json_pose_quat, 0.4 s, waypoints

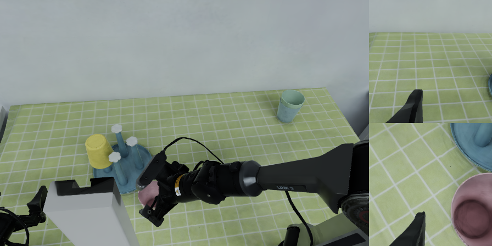R 178 -16 109, 32 51 -80, 84 -54 0, 100. L 177 282 174, 96 -9 -27, -8 -100 5, 100. Camera -130 -55 727, 65 -7 -76, -10 -100 0
{"right": {"position": [0.178, -0.016, 0.109], "rotation": [0.153, -0.833, -0.455, -0.275], "gripper": 0.100}, "left": {"position": [0.177, 0.282, 0.174], "rotation": [0.042, 0.796, -0.016, 0.604], "gripper": 0.100}}

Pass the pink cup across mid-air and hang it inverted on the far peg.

{"right": {"position": [0.189, -0.006, 0.082], "rotation": [0.153, -0.835, -0.447, -0.282]}}
